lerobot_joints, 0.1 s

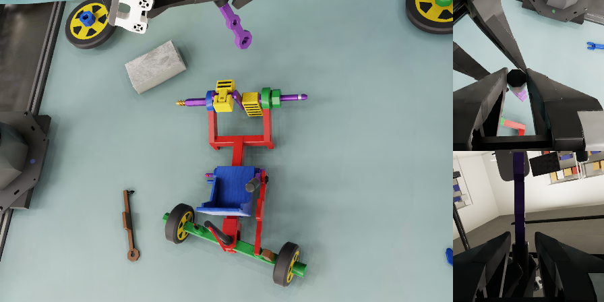R joints -43 13 2 73 99 84, 107 -63 298, -85 47 -25, -52 -82 24, 19. L joints 15 -3 4 -18 35 6, 95 -39 326, 6 -81 -58, -96 -21 19, 13. Camera -244 -205 707, 34 29 -89, 10 -96 -27
{"right_j1.pos": -42.7, "right_j2.pos": 13.5, "right_j3.pos": 2.4, "right_j4.pos": 73.1, "right_j5.pos": 99.1, "right_j6.pos": 84.3, "right_grip.pos": 28, "left_j1.pos": 14.6, "left_j2.pos": -2.6, "left_j3.pos": 4.3, "left_j4.pos": -18.1, "left_j5.pos": 34.5, "left_j6.pos": 6.4, "left_grip.pos": 20}

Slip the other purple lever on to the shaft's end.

{"right_j1.pos": -44.5, "right_j2.pos": 13.8, "right_j3.pos": 1.5, "right_j4.pos": 72.6, "right_j5.pos": 100.3, "right_j6.pos": 84.3, "right_grip.pos": 28, "left_j1.pos": 14.6, "left_j2.pos": -2.6, "left_j3.pos": 4.4, "left_j4.pos": -18.0, "left_j5.pos": 34.8, "left_j6.pos": 6.3, "left_grip.pos": 1}
